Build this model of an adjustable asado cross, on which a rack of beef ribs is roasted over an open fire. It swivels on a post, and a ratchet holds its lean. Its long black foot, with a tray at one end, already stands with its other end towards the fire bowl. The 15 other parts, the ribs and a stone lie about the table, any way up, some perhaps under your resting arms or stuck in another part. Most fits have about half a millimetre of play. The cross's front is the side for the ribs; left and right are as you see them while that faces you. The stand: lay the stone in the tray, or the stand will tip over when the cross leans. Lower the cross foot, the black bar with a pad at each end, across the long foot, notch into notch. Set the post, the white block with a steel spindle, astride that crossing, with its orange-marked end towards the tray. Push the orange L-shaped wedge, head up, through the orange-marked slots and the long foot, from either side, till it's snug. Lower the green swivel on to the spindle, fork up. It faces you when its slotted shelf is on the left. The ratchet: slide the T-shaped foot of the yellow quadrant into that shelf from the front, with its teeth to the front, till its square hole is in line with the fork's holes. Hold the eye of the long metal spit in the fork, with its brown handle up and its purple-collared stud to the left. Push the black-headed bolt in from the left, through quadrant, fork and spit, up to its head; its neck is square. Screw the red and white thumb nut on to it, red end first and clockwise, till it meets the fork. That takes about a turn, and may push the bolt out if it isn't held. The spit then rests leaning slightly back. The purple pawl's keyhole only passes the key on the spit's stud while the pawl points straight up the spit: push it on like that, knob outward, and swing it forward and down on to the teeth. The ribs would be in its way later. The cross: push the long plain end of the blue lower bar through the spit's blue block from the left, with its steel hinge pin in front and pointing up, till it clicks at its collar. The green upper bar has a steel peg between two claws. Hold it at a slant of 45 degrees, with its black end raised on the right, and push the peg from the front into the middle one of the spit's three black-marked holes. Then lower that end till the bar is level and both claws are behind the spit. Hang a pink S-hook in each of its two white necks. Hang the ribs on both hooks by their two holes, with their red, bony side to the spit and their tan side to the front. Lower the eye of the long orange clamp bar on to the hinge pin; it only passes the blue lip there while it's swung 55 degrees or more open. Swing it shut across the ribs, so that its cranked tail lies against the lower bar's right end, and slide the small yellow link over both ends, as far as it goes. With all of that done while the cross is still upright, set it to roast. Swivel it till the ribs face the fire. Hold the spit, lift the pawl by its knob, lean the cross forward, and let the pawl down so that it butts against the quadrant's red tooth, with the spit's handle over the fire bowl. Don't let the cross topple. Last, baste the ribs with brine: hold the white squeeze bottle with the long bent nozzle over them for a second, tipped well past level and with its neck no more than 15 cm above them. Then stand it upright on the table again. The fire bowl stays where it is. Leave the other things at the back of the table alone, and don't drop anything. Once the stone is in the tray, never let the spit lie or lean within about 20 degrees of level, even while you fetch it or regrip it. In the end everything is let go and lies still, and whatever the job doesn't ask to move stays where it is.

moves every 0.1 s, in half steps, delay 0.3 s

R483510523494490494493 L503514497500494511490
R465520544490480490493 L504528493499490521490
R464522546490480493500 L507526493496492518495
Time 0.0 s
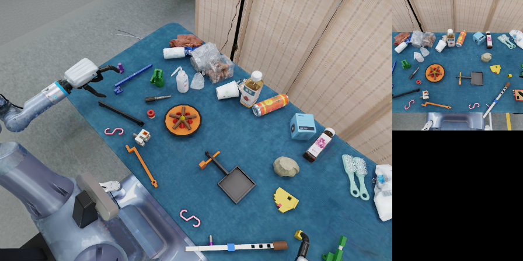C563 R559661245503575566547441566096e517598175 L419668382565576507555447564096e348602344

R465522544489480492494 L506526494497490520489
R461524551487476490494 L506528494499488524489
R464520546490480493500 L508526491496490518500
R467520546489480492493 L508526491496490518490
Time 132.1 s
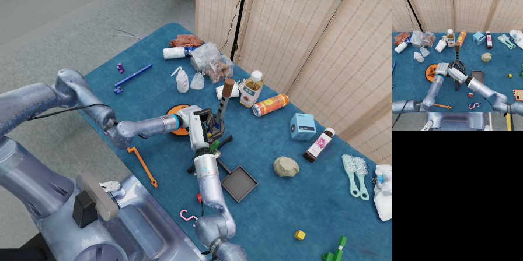C563 R517650335570538560435500576015e528615215 L505692341535586463576496564020e410627348

R464490457492504511506
R471504464483506526513
R490522473478510534512
R495526479475512534513
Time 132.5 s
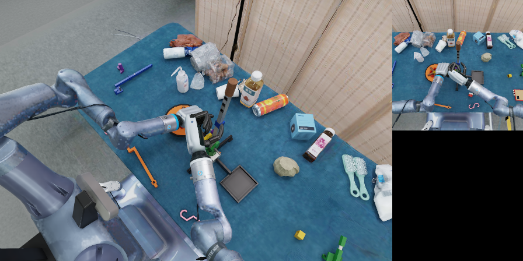C563 R514648331570539560435501576035e528615212 L505692340535586463576496564020e410627348

R494524480476510533510
R497526480476510533507
R498528479475510531500
R497530477476510530500
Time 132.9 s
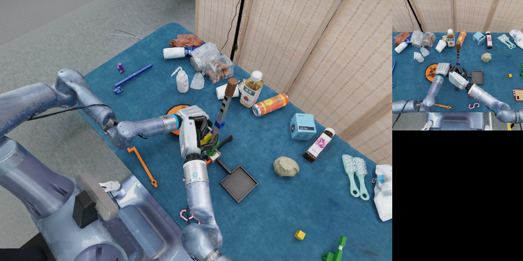C563 R510652325563561548440499580047e530609210 L505692340535586463576496564020e410627348

R498530476476510530500
R498536473475508531500
R503536475475508529500
R505538474475508529500
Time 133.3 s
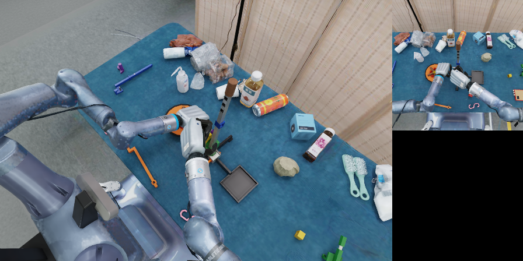C563 R510658321549581532446499584049e531599214 L505692340535586463576496564020e410627348

R503538475476508530500
R504540473476508530500
R504540473475510529500
R504542473475510529500
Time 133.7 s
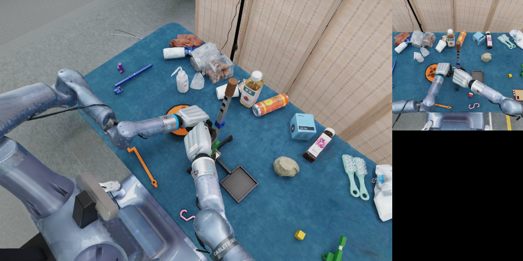C563 R509666316530594514451503587049e531592215 L505692340535586463576496564020e410627348

R502544472475508531500
R504546470475508531500
R501546470475506531500
R498546470475506531500
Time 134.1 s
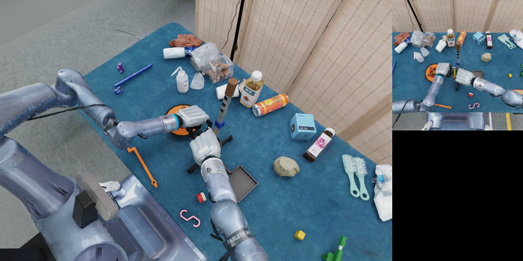C563 R510674311509599495456508589049e531589217 L505692340535586463576496564020e410627348

R498546470475508531500
R497546472475508531500
R498548470475508531500
R498548470475506531500
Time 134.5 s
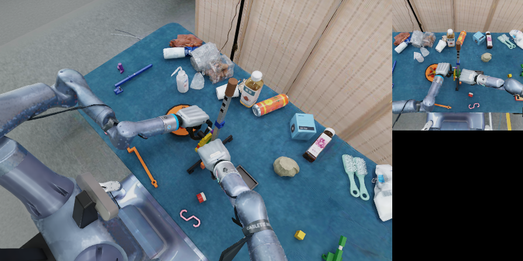C563 R511683305486596478459515590049e531591220 L505692340536586463576496564020e410627348

R495546470475506531500
R495544470478506531500
R495542473479506527500
R494530480483504520500
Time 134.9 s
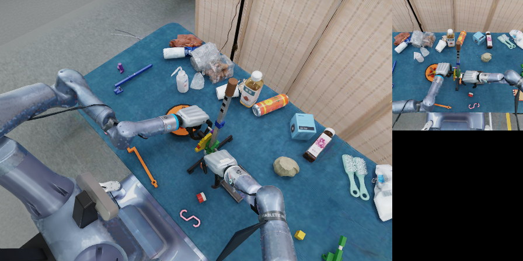C563 R511692299464586463460522589049e531597226 L505692340536586463576496564020e410627348

R487522487490502513500
R486520489494502509500
R489520486497502506500
R493516487497502506500
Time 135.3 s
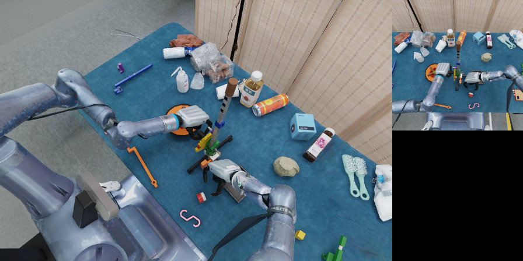C563 R511699294449573455460527588049e528607232 L505692340536586463576496564020e410627348

R494514489
R494512492497500503500
R493512490496500504500
R496514490
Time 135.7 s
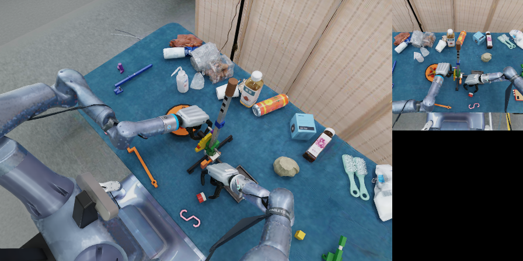C563 R509703292446570454460527587049e527610233 L505692340536586463576496564020e410627348

R496510493
R499504496
hold
hold
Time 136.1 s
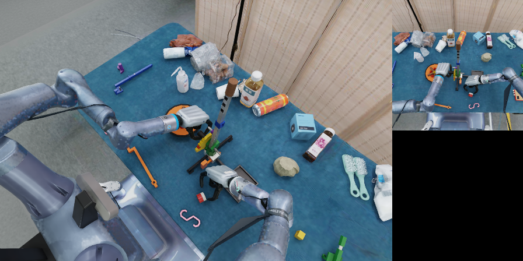C563 R508705291445568452459528587049e527612233 L505692340536586463576496564020e410627348

hold
R494510492
R490514487
R491512489
R494510492
R496510490
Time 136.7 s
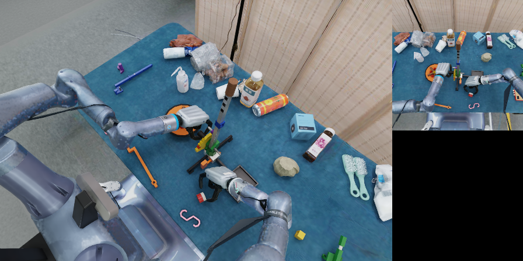C563 R507706290444568452459528587049e527613233 L505692340536586463576496564020e410627348

R494512489
R496512490500498500500
R497510497500498500477
R493508502499500501477
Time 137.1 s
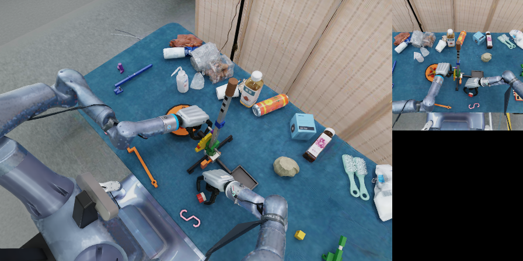C563 R505708288444568452459528587049e527614231 L505692340536586463576496564020e410627348

R496504501500500500460
R499502501500500500472
R501502501500500500475
R501502501500500500475
